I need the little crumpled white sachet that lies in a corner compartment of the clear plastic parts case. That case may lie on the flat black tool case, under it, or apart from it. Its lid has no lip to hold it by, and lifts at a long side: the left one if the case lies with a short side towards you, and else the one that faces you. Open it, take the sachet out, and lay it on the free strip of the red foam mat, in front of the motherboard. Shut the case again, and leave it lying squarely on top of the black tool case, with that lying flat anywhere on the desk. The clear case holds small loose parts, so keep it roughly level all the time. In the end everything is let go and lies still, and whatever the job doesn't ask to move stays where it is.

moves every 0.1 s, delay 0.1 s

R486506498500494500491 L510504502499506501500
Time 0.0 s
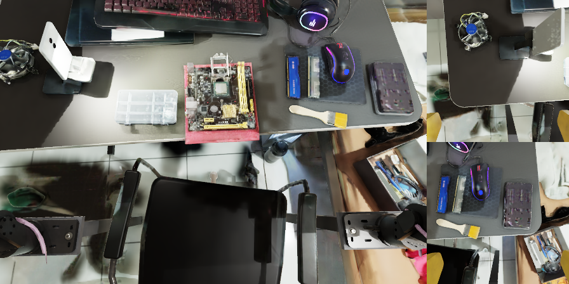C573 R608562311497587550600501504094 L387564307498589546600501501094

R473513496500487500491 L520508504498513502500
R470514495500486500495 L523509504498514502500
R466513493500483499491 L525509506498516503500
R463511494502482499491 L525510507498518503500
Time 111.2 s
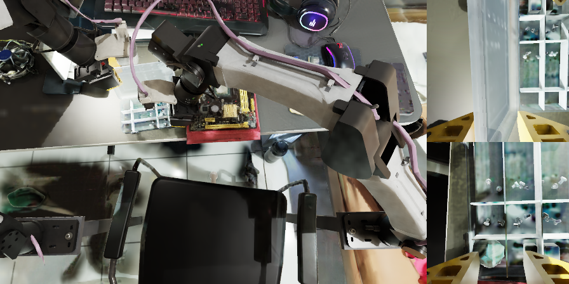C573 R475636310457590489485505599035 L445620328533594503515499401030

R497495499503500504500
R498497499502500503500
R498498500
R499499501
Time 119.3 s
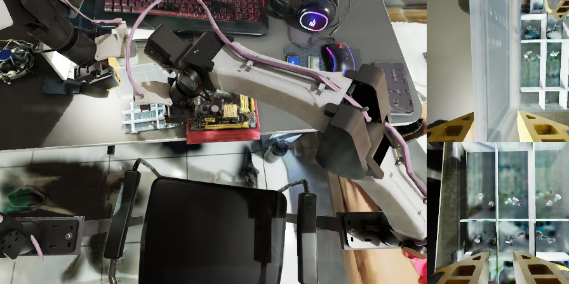C573 R471636310455589491485502599027 L445620328533594503515499401030

R499480497501500502513
R499480497501500502507
R499480497
R499480497
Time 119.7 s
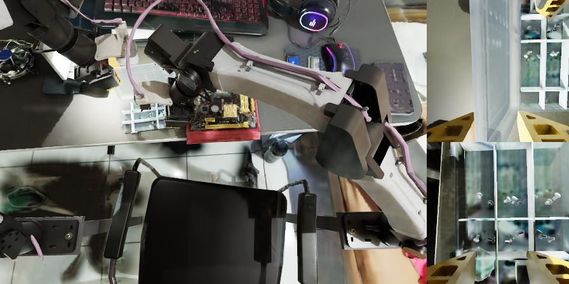C573 R472636310455589491485502599039 L445620328533594503515499401030

R498479498
R499479497
R498479498
R499480498
R498481498
R496481499502499503500
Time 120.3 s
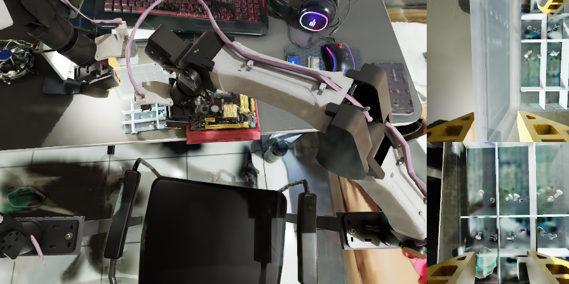C573 R473636309457590490485504599039 L445620328533594503515498401030

R494483501502499503500
R493486502502499504500
R493489504502499504500
R494491505502500504500
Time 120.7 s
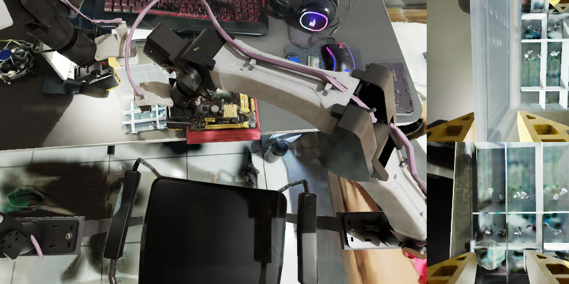C573 R473634308457590490485504599039 L445620328533594503515498401030

R494492505502500504500
R494493504502500503500
R496495504
R497497503
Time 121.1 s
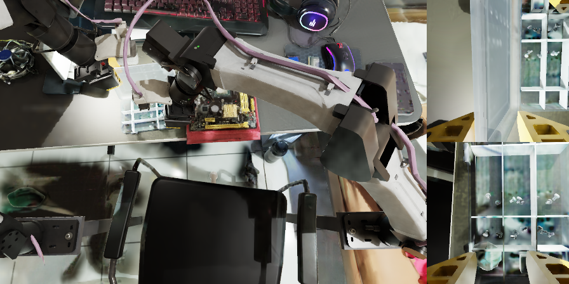C573 R472631309455589492485502599039 L445620328533594503515498401030

hold
R501503500
R501503500
R501503500
R501503500
R501503500
R501503499
R501503499
R501502500
R501502500
R496503493499500500492
R491504486499500501492
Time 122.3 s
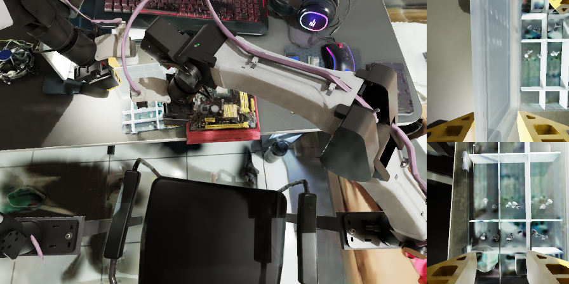C573 R471631310454588492485501599036 L445620328533594503515498401030

R486505481499501502486
R484507476499501502490
R484505476499501502488
R485501481500502503493
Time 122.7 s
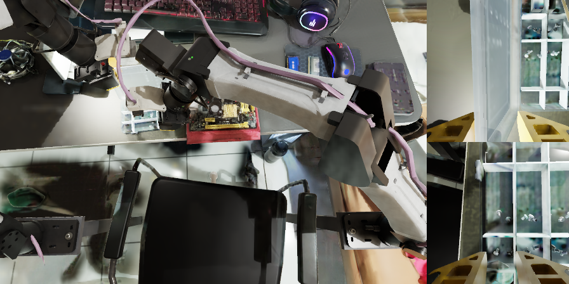C573 R467634303453588490484502599020 L445620328533594503515498401030

R489500491500502503500
R495503497501503502500
R498506501
R500510500
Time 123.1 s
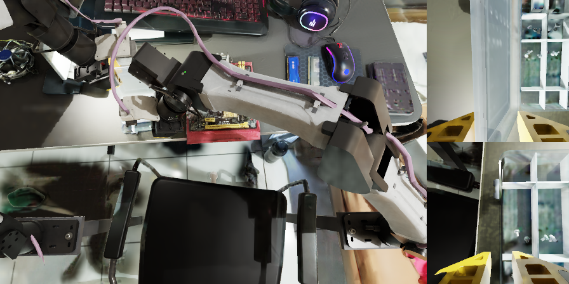C573 R465635301451587491484502599016 L445620328533594503515498401030

R500506500501501500483
R499502500501501500483
R500501500
hold
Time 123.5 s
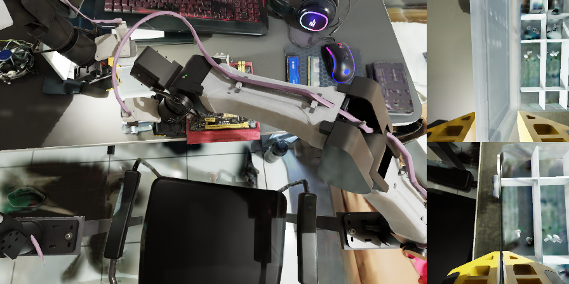C573 R465636301451587491485502599002 L445620328533595503515498401030

hold
hold
R498501499
R496501499
R494501499
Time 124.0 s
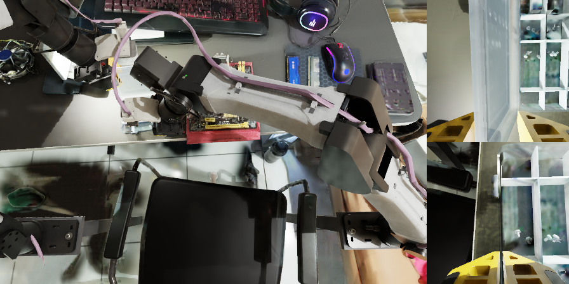C573 R464636301451587492485501599002 L445620328533595503515498401030

R492501498
R491501498
R489503499
R492507500499500500514
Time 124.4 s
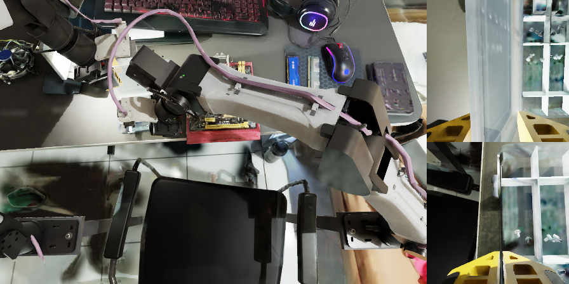C573 R463634300450586492486500599002 L445620328533595503515498401030

R495510501499500499514
R497510501499500499511
R499513500
R501516499498500497500
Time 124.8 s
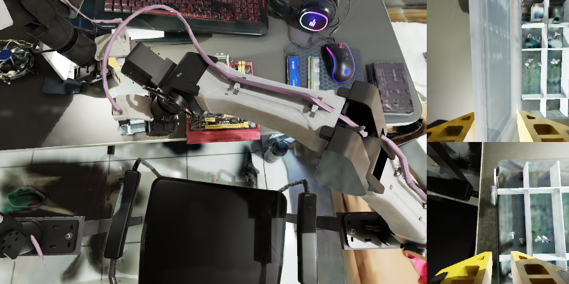C573 R461632301449586493486499599014 L445620328533595503515498401030

R501516499498500497500
R502509498498500497500
R502499498498500497500
R503490498499504498500
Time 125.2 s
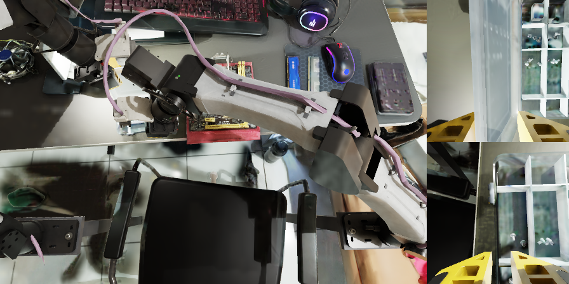C573 R461635301451587492486501599015 L445620328533595503515498401030

R502485500500507499500
R506489500499514498508
R508488500499520497508
R508484501500525498508
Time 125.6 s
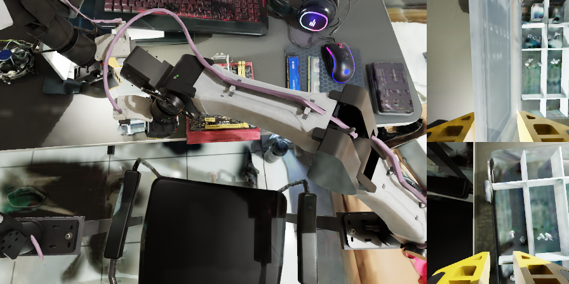C573 R463637300454589495496504600022 L445620328533595503515498401030

R504476504502527500500
R501471506504528502505
R502472508504529502500
R504476509503530502500
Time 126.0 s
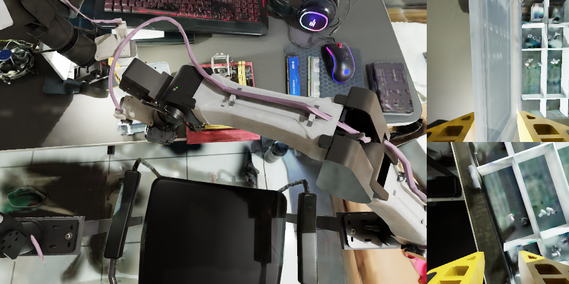C573 R464636300458591506521503598028 L445620328533595503515498401030

R505478509503530502500
R506479510503530502500
R506479510504530502500
R506479511504530503505
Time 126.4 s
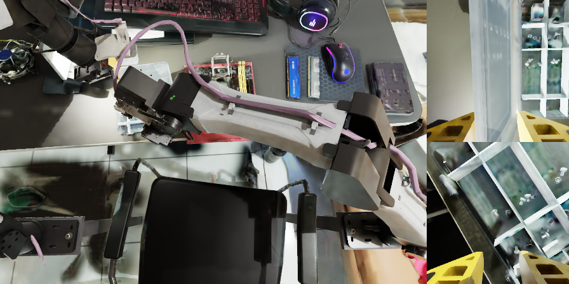C573 R466636301464591518546501589028 L445620328533595503515498401030

R507479511504531503505
R508480512504531503500
R508480512504531503500
R507481513504531503500
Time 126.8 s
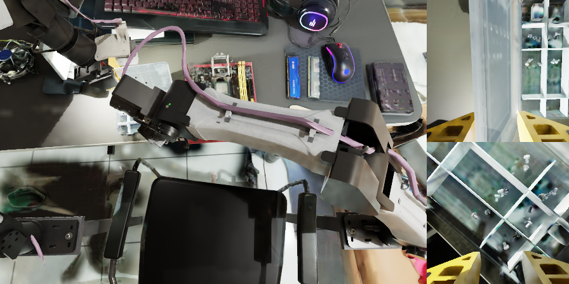C573 R467635303470591529569500573033 L445620328533595503515498401030

R508485513505531502500
R509493512504530501500
R513504511503530499500
R513508508502522497500
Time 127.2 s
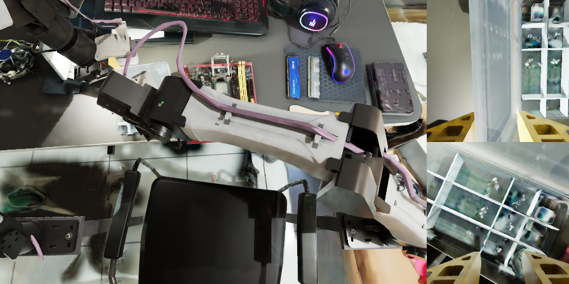C573 R467629306475589539586502551033 L445620328533595503515498401030

R512506506502515497500
R510502504502508497500
R507498503503505498500
R505498503503503498500
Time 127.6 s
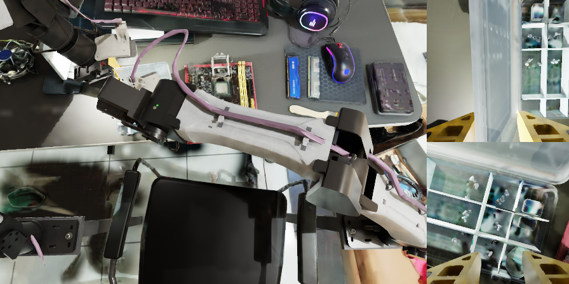C573 R469632306481589541591501541033 L445620328533595503515498401030

R504498503503502498500
R503498502502501498500
R501498502
R500499501
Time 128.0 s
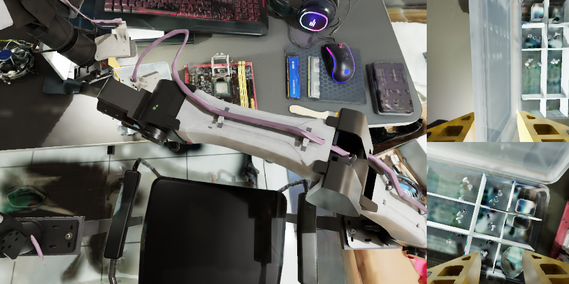C573 R470631307483589543592499540033 L445620328533595503515498401030

hold
R501504500
R501504499
R500503499
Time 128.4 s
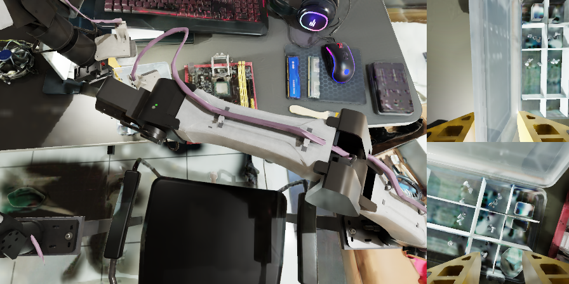C573 R470631307483588543592498540033 L445620328533595503515498401030

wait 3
R502502498
R504505496
R506507495
R506503494499499501500
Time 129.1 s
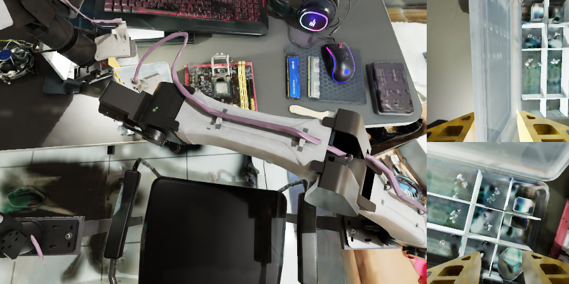C573 R471635306485589543592496540033 L445620328533594503515498401030

R503495496
R504498496
R503500496
R502502496
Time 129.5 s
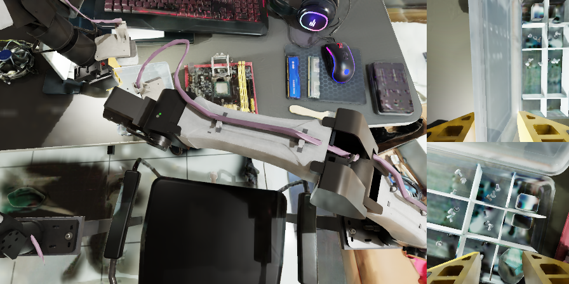C573 R470635306483588544592498540033 L445620328533594503515498401030

R501502496
R500503496
R497502496
R495502497
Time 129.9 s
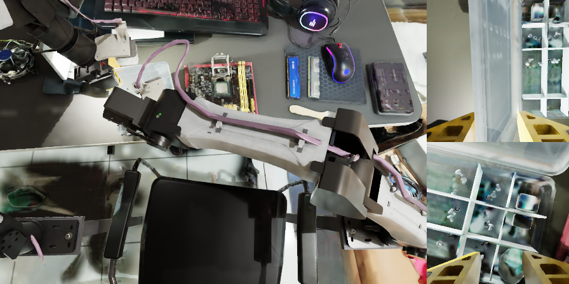C573 R470635306483588544592497540033 L445620328533594503515498401030

R493502497
R494502497
R496502497
R498502496
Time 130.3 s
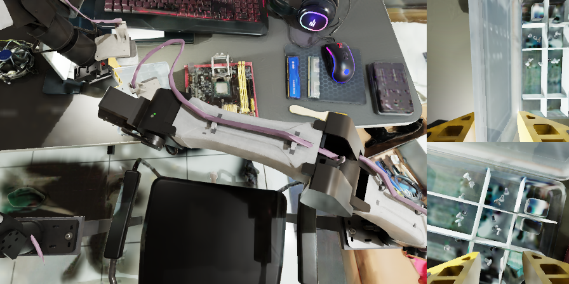C573 R468636307483588544591497540033 L445620328533594503515498401030

R500498496
R500493497
R500490497
R499488497
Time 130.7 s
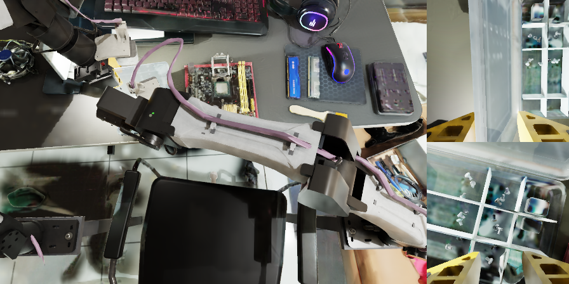C573 R468634306484588544591497540033 L445620328533594503515498401030

R499491497
R500496497
R500500497
R501503497
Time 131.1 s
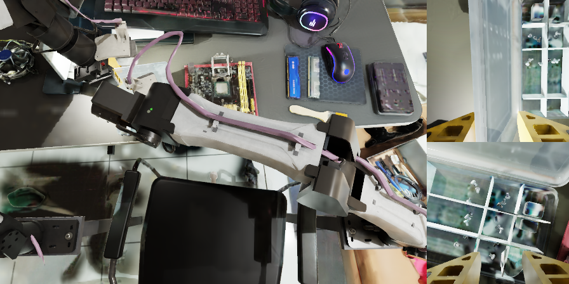C573 R468632307483588544591497540033 L445620328533594503515498401030

R500502497
R499501497
R499501498
R500501498
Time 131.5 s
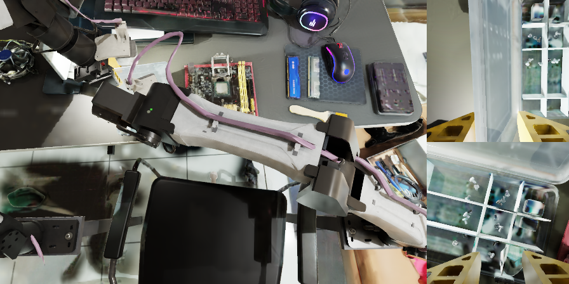C573 R468632306483589543591498540033 L445620328533594503515498401030

hold
hold
R503500501
R506500501
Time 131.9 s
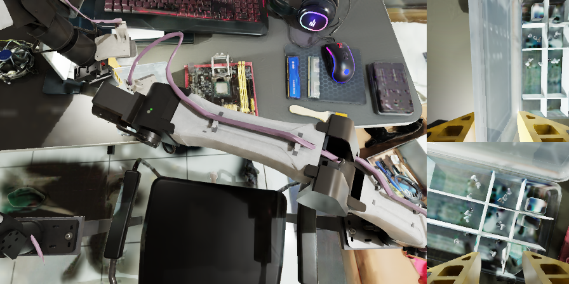C573 R468633306483589542591498541033 L445620328533594503515498401030

R506499502
R505491504
R507489503
R508489502
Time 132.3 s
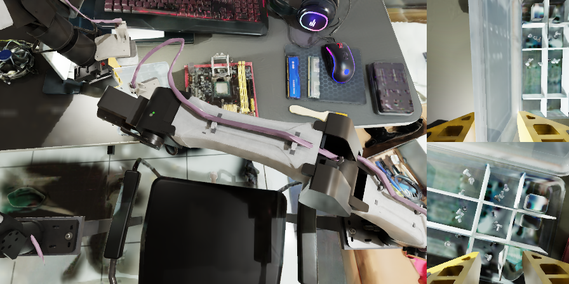C573 R469635306483589543592498540033 L445620328533594503515498401030

R507489501
R505489501
R505489501
R505489501
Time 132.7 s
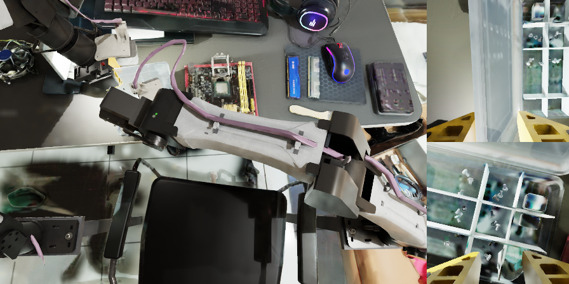C573 R469635306483589543592498540033 L445620328533594503515498401030

R506489501
R505489501
R503489501
R501491502
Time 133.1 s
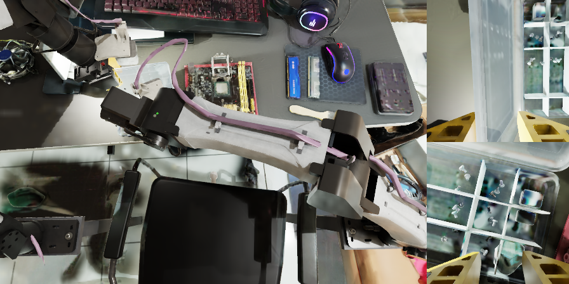C573 R471634305484590541591497541033 L445620328533594503515498401030

R499493504
R498496504
R498497504
R498497503
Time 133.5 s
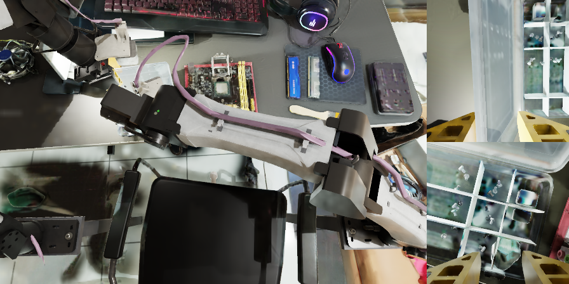C573 R471633305484590541591497541033 L445620328533594503515498401030

R497497502
R497497501
R497497501
R497497501
R497497501
R498497501
R498497501
R498498501
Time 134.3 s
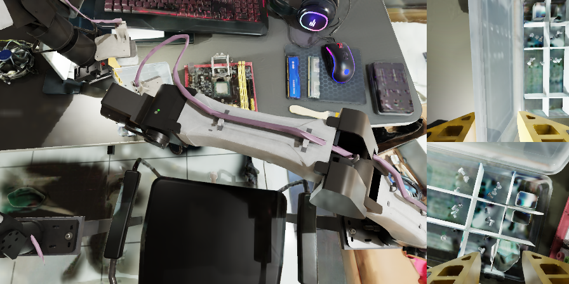C573 R471633305483590541591498541033 L445620328533594503515498401030

R499498501
R499498501
hold
hold
hold
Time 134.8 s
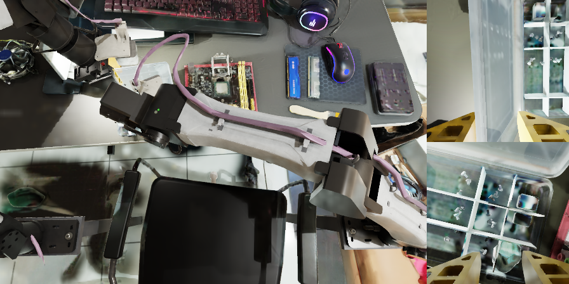C573 R470633306483589542591498541033 L445620328533594503515498401030

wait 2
R502504500
R503506500
R503509500
R505511500
R504513500
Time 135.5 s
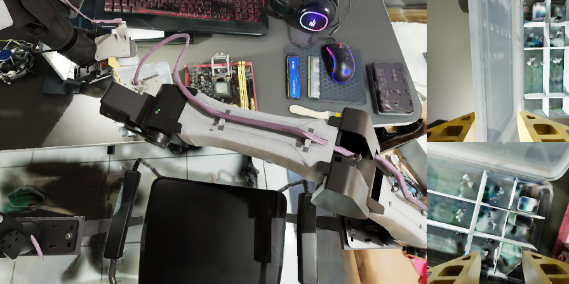C573 R470633306482589542591499541033 L445620328533594503515498401030

R503513500
R501511501
R500511500
R499511500500499498500
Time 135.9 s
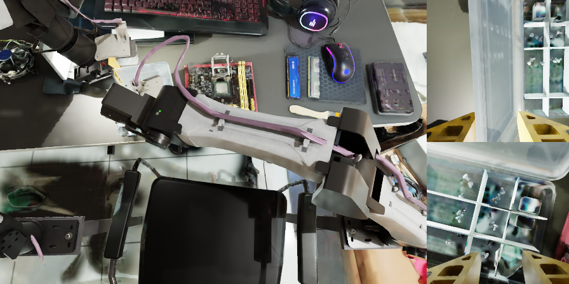C573 R470633306481588543591500541033 L445620328533594503515498401030

R497512500
R498516499500499497500
R497518499500499497500
R501525499499500495500
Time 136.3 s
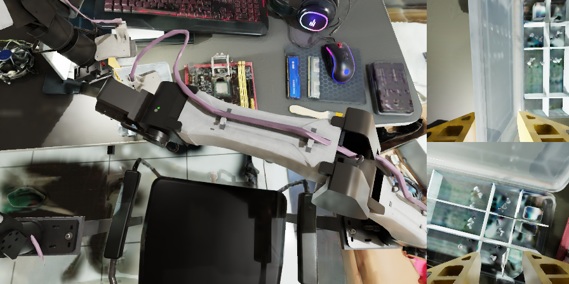C573 R467629307478587545591502541033 L445620328533594503515498401030

R503528498498500494500
R506530499498500493500
R510531498497500493500
R511531498497500493500
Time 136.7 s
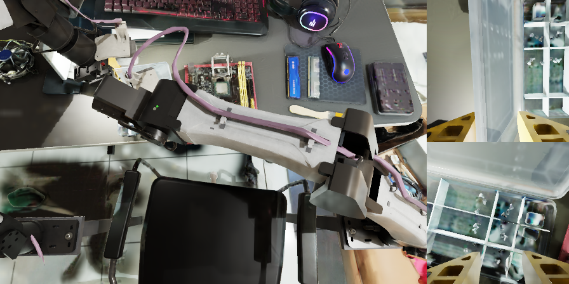C573 R467628308477586546591503541033 L445620328533594503515498401030

R512531498497499493500
R510529497497499493500
R507525497498499495500
R505520497498499496500
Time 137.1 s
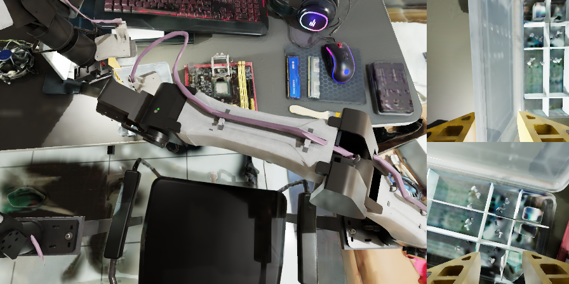C573 R468631307479587545591501541033 L445620328533594503515498401030

R505520498498499496500
R506520497498499495500
R505518498498499496500
R504517498498500496500
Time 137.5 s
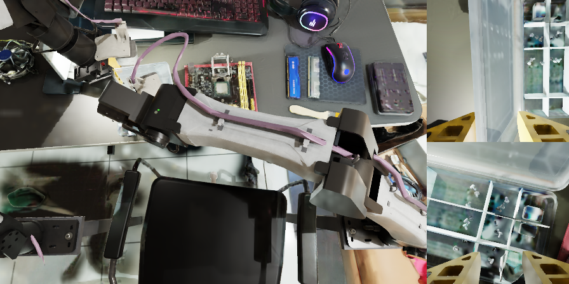C573 R468632307480587544591500541033 L445620328533594503515498401030

R503515498498500497500
R503512499
R502508499
R501504499
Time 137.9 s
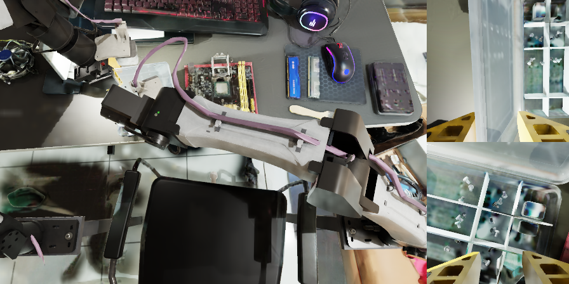C573 R469635307482588544591498541033 L445620328533594503515498401030

R501502499
R501502499
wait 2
R504500499
R506499498
R507499498
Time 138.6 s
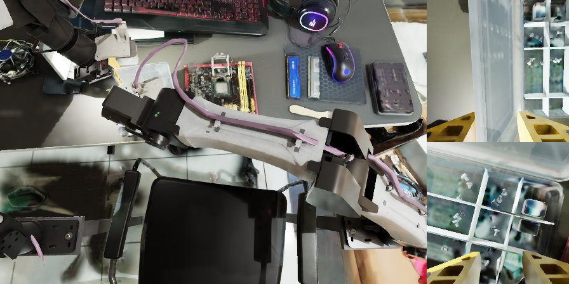C573 R469636307482588543591498541033 L445620328533594503515498401030

R508497497
R507498496
R506499496
R505500496
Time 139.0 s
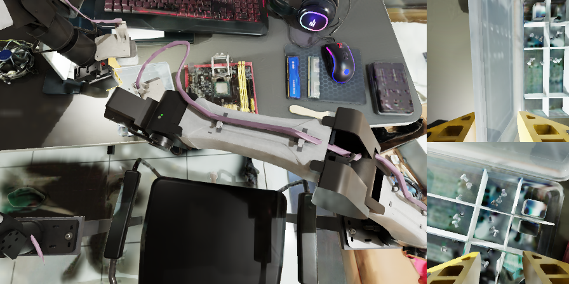C573 R469636307480587544591500541033 L445620328533594503515498401030

R504501496
R502501496
R500501496
R499501496
R497501496
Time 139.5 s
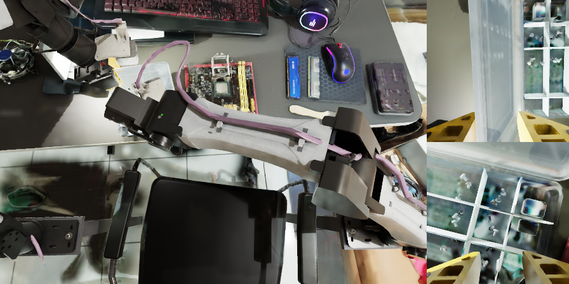C573 R470636307481588544591499541033 L445620328533594503515498401030

R496501496
R495501497
R495501497
R497501497
